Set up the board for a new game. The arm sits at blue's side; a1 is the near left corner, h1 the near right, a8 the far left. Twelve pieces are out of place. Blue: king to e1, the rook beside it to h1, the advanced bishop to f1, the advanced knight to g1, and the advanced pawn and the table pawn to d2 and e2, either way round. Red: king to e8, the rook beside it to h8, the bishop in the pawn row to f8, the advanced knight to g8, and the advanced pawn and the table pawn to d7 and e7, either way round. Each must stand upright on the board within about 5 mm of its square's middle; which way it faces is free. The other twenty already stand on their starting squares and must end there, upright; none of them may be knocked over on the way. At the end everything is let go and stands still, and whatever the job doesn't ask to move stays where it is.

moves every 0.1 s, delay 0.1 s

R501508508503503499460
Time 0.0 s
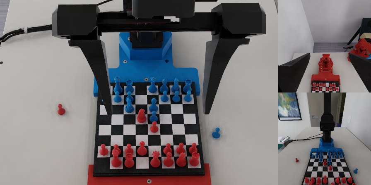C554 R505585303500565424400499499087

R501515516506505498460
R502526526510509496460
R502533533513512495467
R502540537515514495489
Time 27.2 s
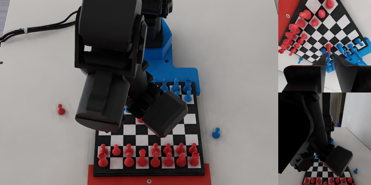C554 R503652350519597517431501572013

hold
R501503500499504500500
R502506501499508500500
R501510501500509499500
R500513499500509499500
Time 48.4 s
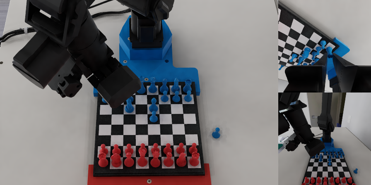C554 R487655366521597514441501580010

R500502500500500499506
R501501501500500499506
hold
hold
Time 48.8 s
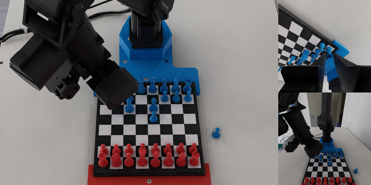C554 R487656366521597514440502580017

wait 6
R500494500
R500488500
R507483496
R516480493
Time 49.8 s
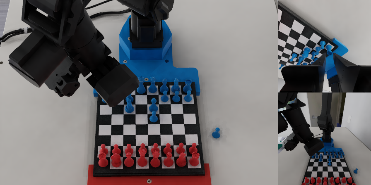C554 R487653366521597514440502580016

R529487487
R537494483
R540500482499500499500
R538502482
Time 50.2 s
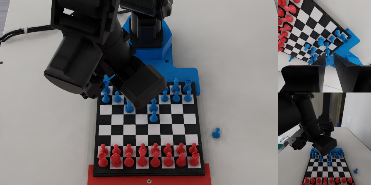C554 R499649361521597515440501580016

R528503487
R518504491
R507503495
R502501498
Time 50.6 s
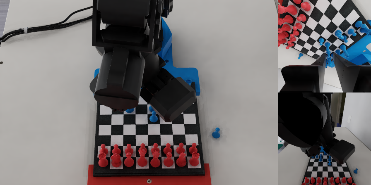C554 R509650356521597514440502580016

hold
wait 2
R500503500
R500505500
R500510500
